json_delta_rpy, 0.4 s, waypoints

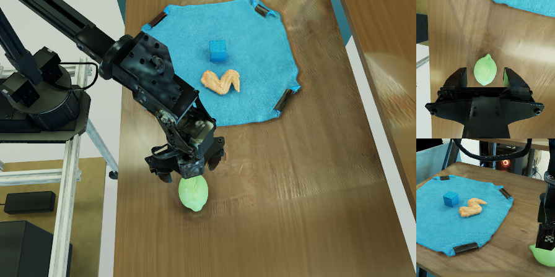R 257 -166 78, 1 -1 -100, 96 28 0, 55. Camera 285 -350 530, 0 45 -89, 100 -1 -1

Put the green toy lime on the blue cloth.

{"arm": {"position": {"x": -4.5, "y": -14.0, "z": -11.5}, "rotation": {"roll": 1.1, "pitch": 0.4, "yaw": -6.5}, "grip": 1.00}}
